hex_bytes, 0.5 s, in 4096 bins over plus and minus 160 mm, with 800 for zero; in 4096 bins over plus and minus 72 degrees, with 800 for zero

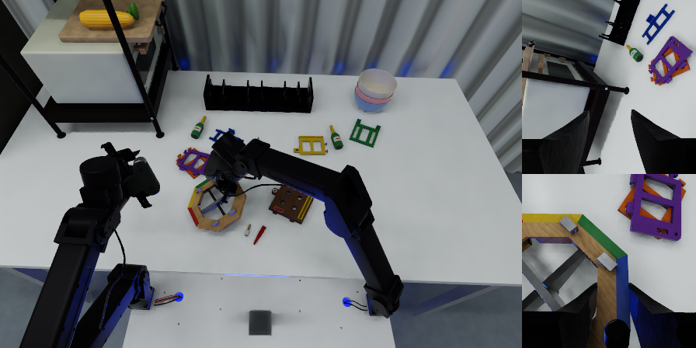R -104 779 501, -40 88 27, 24 -19 95, 30. L -288 600 440, 5 42 91, 33 85 -41, 43. Camera 853, 1 83 56, 100 -1 0

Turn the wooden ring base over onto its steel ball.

7FA80780080E80280FFFF80080080080080080082A
